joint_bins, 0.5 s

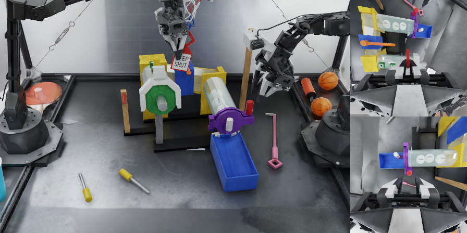R joints -8 -36 45 8 56 -19, 10 -204 192, -7 42 -90, 99 15 0, 38. L joints 7 14 -29 -8 95 -9, 27 11 303, -12 -18 -98, -96 -24 17, 6. Camera -830 7 729, 81 1 -59, 1 -100 0

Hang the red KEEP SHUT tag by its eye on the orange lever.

128 128 128 128 128 128 125 134 135 156 119 100 142 0
